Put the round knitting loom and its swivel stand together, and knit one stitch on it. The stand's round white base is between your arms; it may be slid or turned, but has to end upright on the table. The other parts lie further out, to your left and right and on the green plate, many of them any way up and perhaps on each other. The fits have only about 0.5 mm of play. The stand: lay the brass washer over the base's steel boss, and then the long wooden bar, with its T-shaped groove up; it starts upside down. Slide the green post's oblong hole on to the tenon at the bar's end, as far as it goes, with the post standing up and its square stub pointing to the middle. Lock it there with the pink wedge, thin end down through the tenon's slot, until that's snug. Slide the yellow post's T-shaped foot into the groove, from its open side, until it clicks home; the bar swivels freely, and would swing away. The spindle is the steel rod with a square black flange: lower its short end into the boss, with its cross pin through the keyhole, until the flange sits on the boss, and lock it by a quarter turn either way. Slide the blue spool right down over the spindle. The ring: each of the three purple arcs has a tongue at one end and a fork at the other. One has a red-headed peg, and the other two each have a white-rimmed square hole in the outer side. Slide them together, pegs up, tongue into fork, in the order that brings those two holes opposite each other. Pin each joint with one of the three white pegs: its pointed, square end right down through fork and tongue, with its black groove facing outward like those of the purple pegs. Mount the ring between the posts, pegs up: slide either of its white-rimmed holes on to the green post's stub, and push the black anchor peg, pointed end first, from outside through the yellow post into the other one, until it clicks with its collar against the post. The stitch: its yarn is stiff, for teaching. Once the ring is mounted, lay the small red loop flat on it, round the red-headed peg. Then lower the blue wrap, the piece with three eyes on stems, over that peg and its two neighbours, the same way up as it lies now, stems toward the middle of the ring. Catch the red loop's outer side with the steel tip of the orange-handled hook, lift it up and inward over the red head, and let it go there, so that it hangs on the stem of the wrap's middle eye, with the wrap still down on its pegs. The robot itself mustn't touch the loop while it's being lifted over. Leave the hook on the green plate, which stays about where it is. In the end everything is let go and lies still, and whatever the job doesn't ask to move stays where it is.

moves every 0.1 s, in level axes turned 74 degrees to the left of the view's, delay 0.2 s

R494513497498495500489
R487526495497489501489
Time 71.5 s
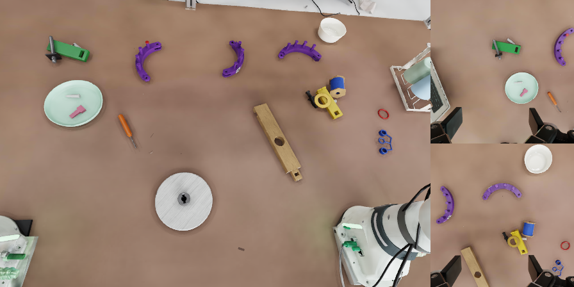C514 R551484500500600504527504404089e444424448 L474472724493600499524500403089e366426696

R476544490494478501490
R467557486491470500500
R459564482489463498500
R452566480488459497500
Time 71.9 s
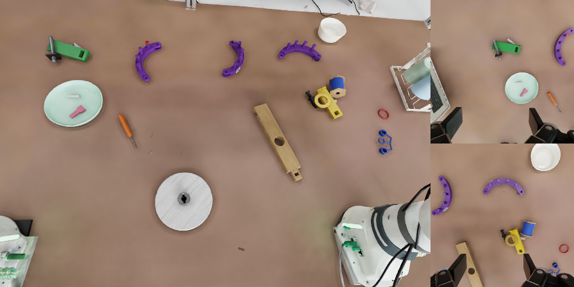C514 R549493499497600501539502408078e443423448 L474472724493600499524500403089e366426696

R450568478488457495500
R449570476488456494500
R452573475489459493500
R455575474490461492500
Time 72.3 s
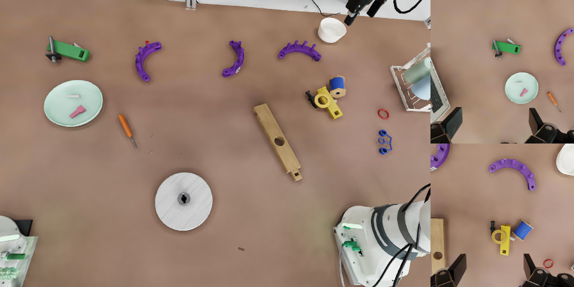C514 R538515496500599490572493431078e437422447 L474472724493600499524500403089e366426696

R462577475491465492500
R466577477493469493500
R473571480495475495500
R479565484496480496500
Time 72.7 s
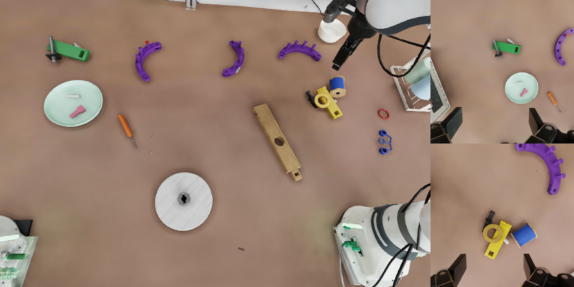C514 R528537491510598482590483460078e430420446 L474472724493600499524500403089e366426696

R491552488498487497500
R501543491499493498500
R506527495
R507514497
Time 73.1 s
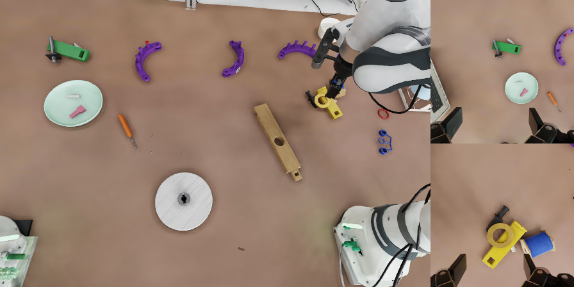C514 R520559485519596480596478483078e433421447 L474472724493600499524500403089e366426696

R506504500
R506498501
R506497501
R506497501
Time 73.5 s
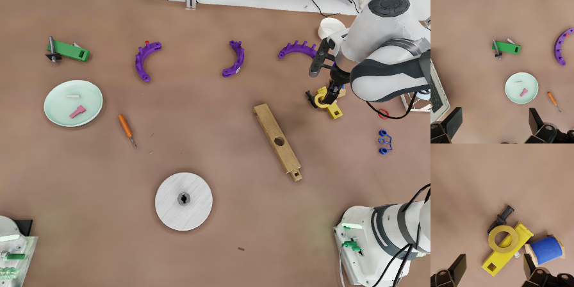C514 R520565484518596481597479485078e437422448 L474472724493600499524500403089e366426696

R505498500
R503498500
R502499500
hold
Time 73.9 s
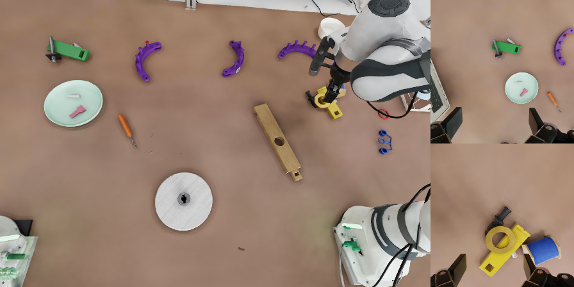C514 R522565484520596481596477485078e438422448 L474472724493600499524500403089e366426696

hold
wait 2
R502501498498506500474
R505502497496512501474
R508503496492521502474
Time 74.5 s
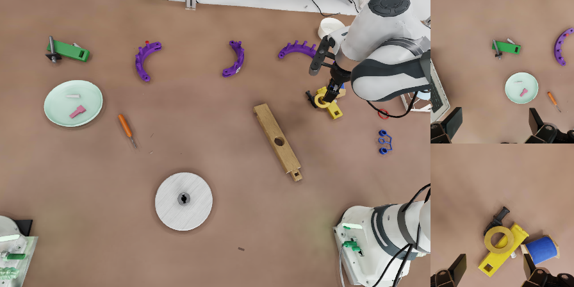C514 R522564484520596481596477484078e438422448 L474472724493600499524500403089e366426696

R511505496489527503490
R512507500487532505500
R512509503486535507500
R511512504486537510500
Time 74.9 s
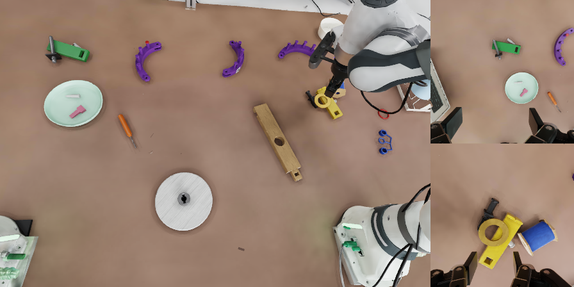C514 R524563481517595473592475469052e440423449 L474472724493600499524500403089e366426696

R509514505488538512500
R507518504490535512500
R506520503492531511500
R499524500495521509500
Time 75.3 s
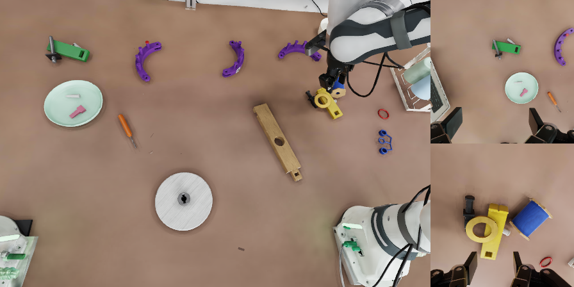C514 R529565479497589455574472439052e454430455 L474472724493600499524500403089e366426696

R492526499498512507500
R488519502500506506500
R486509505501504505500
R488502509502503504500
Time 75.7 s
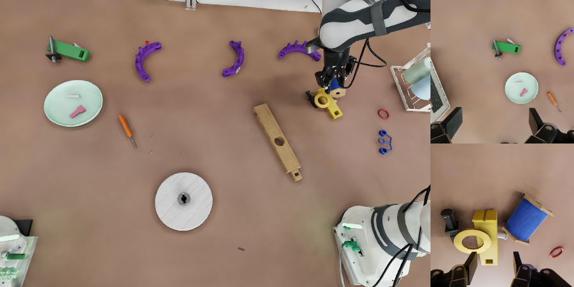C514 R532572475483586451562471427052e465438459 L474472724493600499524500403089e366426696

R490499510502502503500
R490499510502502503500
R489499509502502503500
R491499508501502503500
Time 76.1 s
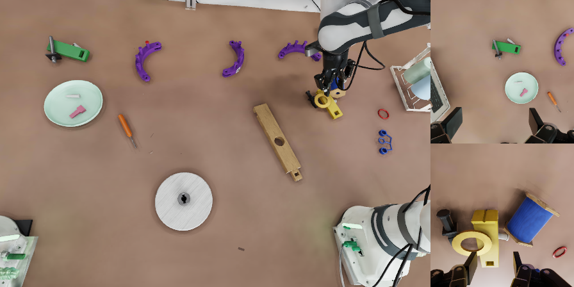C514 R531573475481585451561471426052e467439459 L474472724493600499524500403089e366426696

R493498504
R496498501
R499498499
hold
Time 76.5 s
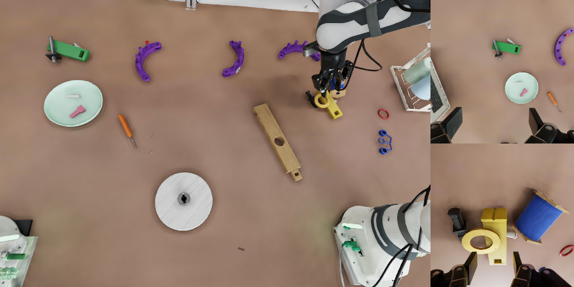C514 R529574477479586453560473425052e466439460 L474472724493600499524500403089e366426696

hold
hold
hold
hold
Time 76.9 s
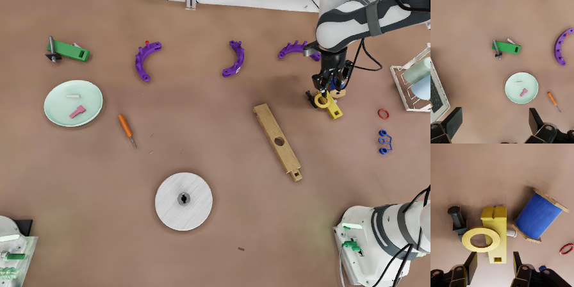C514 R529573477478585453560473424052e466439460 L474472724493600499524500403089e366426696

hold
hold
R498506498
R497511495499500499500
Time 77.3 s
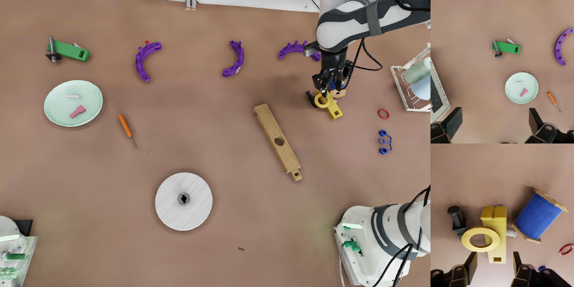C514 R529573477478585452560474425052e467439460 L474472724493600499524500403089e366426696

R496516493
R495519492
R495519492
R496517493
R497515493499499497500
R498513494499499496500
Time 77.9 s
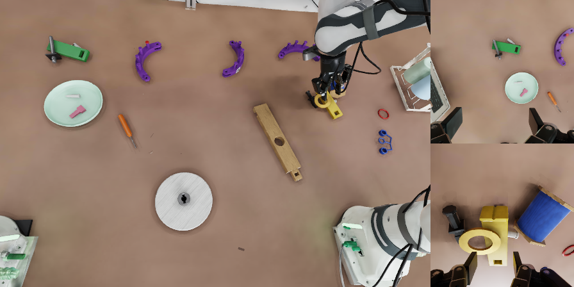C514 R527576475476584452560474425052e468440460 L474472724493600499524500403089e366426696

R499512494499499496500
R500512493499499496500
R500512493499499496500
R500512492499499496500
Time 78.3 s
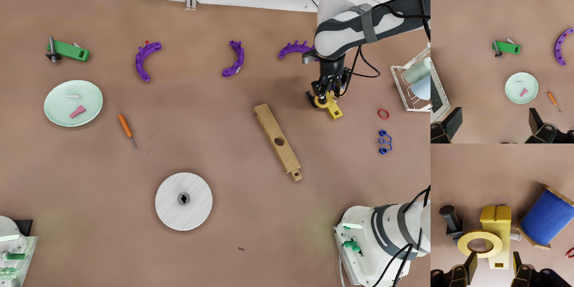C514 R526579475476584452561474425052e468441461 L474472724493600499524500403089e366426696

R500512493499499496500
R501512493499499496500
R501511493499499495500
R501511493499499495500
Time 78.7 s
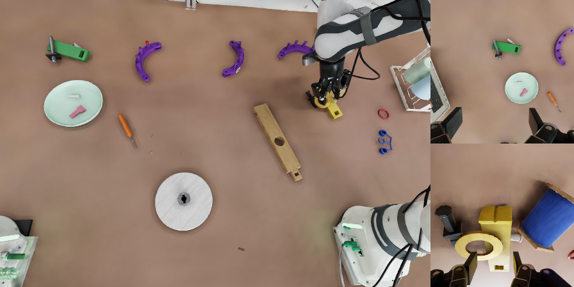C514 R526580474476584452561475425052e469441461 L474472724493600499524500403089e366426696

R500511492499499495500
R500511492499499496500
R500510493499499496500
R501509494499499496500
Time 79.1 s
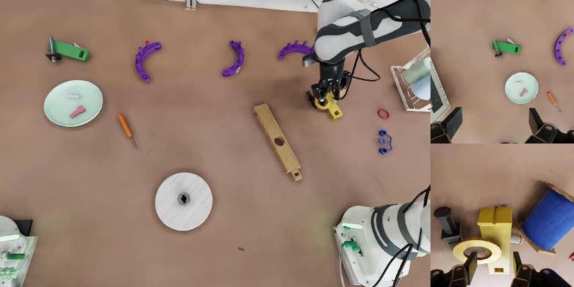C514 R526582473476585452560475424052e469441461 L474472724493600499524500403089e366426696

R502508495499499496500
R502507495499499496500
R502507495499499496500
R500506495499499496500
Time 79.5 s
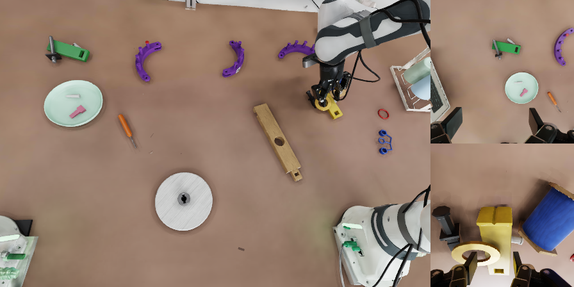C514 R525582473476584452560475424052e469441461 L474472724493600499524500403089e366426696

R499504497
R500501498
hold
R501497500
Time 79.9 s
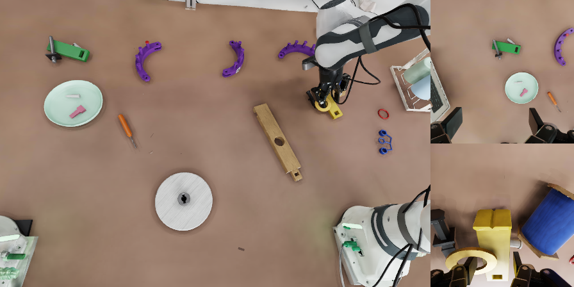C514 R526584471479585451560472425052e469441461 L474472724493600499524500403089e366426696

R501497501
R500497501
R500497502
R500497501
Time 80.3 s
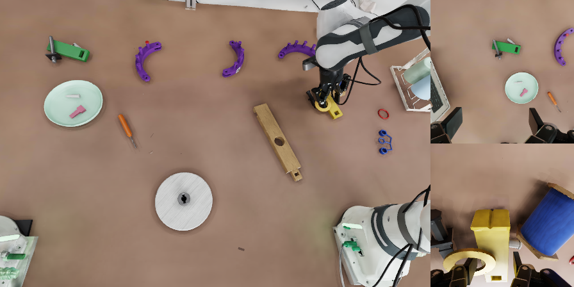C514 R526585471480585451560471425052e469441460 L474472724493600499524500403089e366426696

R500497501
R500498500
hold
hold
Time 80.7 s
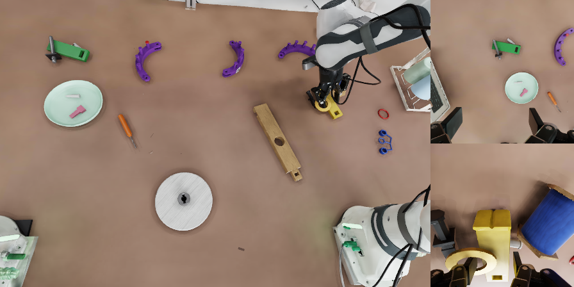C514 R526584472480585451560472425052e469441460 L474472724493600499524500403089e366426696

hold
hold
R499500499500500501460
R499500499500500501460
R499500499500500501460
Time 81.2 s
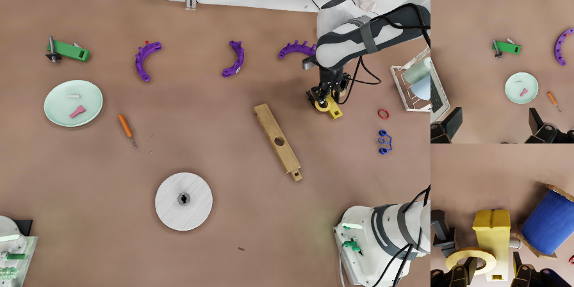C514 R526584472480585451560472425052e469441460 L474472724493600499524500403089e366426696

R499500499500500501464
R498500500500500501465
R498500500500500501465
hold
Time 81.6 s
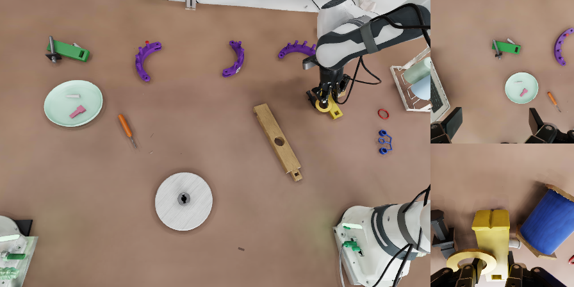C514 R526584472480585451560472425036e469441460 L474472724493600499524500403089e366426696

hold
hold
hold
hold
hold
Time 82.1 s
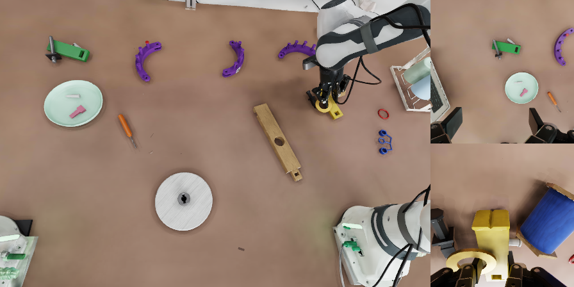C514 R526584471480585451560471425036e469441460 L474472724493600499524500403089e366426696

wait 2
R509497488
R518493476
R502484481502492502490
R483475490504483503490
R470467523505472504490
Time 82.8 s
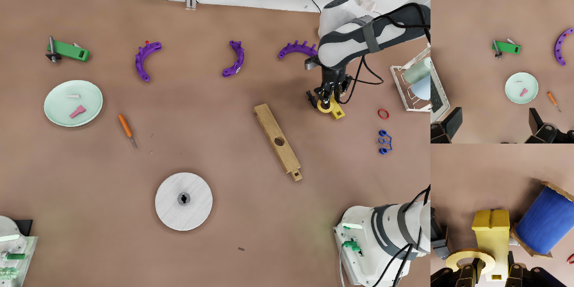C514 R527584469479585452561473426036e469440459 L474472724493600499524500403089e366426696

R464462551506465504490
R473463573506462504490
R484467582505461505490
R501477583503462506490
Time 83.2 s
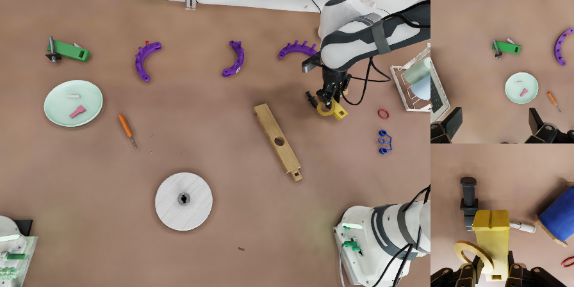C514 R519576476484586452579483442036e462435458 L474472724493600499524500403089e366426696

R516485583502463507490
R538499579501466507490
R554513576500468508490
R565529559498475507490
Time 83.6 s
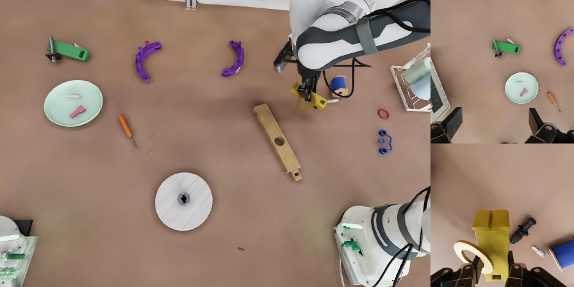C514 R515568498496588453596490472036e456432462 L474472724493600499524500403089e366426696

R569541544498481506490
R554547527498488504490
R538546516498494502490
R522534509498497500490
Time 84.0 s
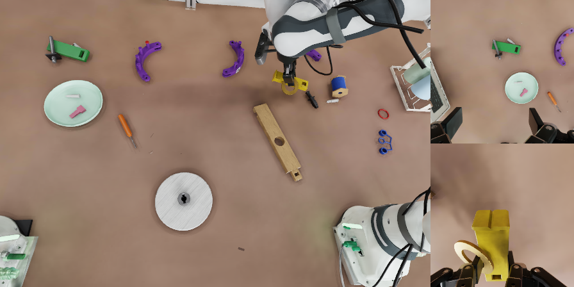C514 R529572517503589454600498503036e466444471 L474472724493600499524500403089e366426696

R515520508498498499490
R512510508499498498490
R512506508499498497490
R511504507499498497490
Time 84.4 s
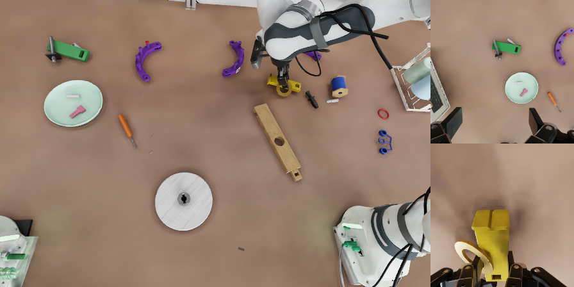C514 R534583518501588453600502505036e473453474 L474472724493600499524500403089e366426696

R511504506499498497490
R511504505499498497490
R511504505499498497490
R511504505499498497490
R511504505499498497490
R509505505
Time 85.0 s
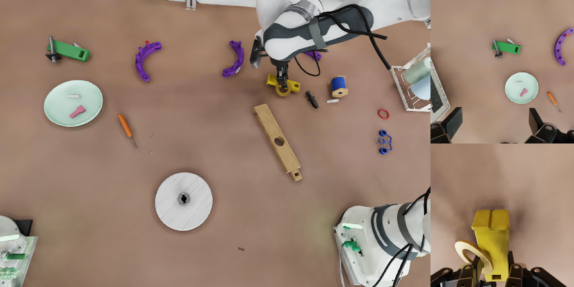C514 R534583519501589454600502505036e473453475 L474472724493600499524500403089e366426696

R507505505
R504504503
R503502502
hold
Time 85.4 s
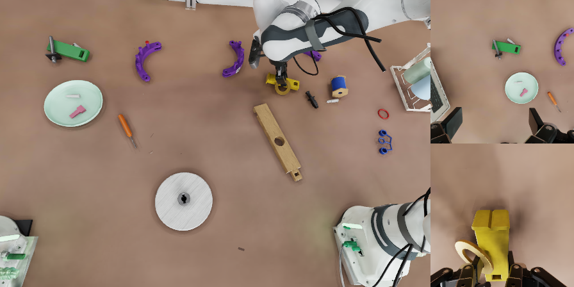C514 R536584520504588452600499507036e473455476 L474472724493600499524500403089e366426696

hold
hold
R499499499
R498499499
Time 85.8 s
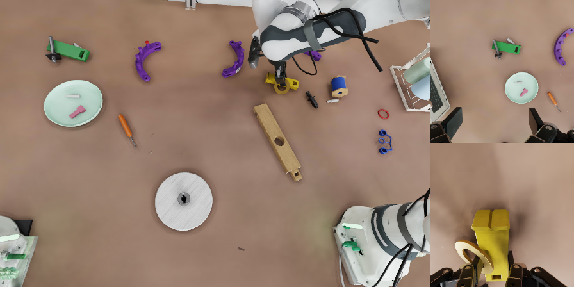C514 R537585520504588453600499507036e473456477 L474472724493600499524500403089e366426696

R498499499
R498499499
R498499499
R498499499
R498499499
R498499499500500500518
R498499499500500500518
R498499499500500500518
R498499499500500500513
R498499499
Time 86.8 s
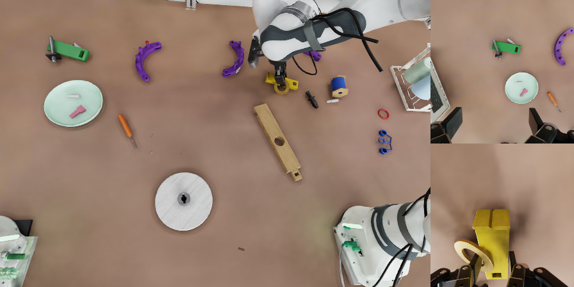C514 R537584520504588453600499507047e473456477 L474472724493600499524500403089e366426696

R498499498
R498500498
R498500499
hold
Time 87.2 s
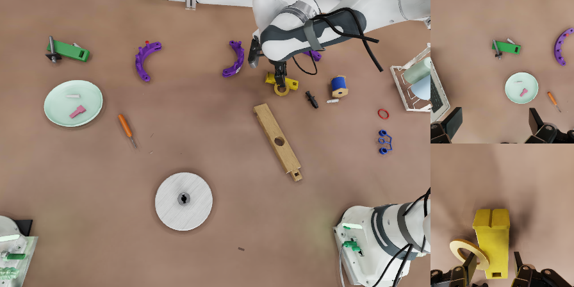C514 R537584520504588453600499507054e473455477 L474472724493600499524500403089e366426696

hold
hold
R500487507
R499474514
R495455511502499500524
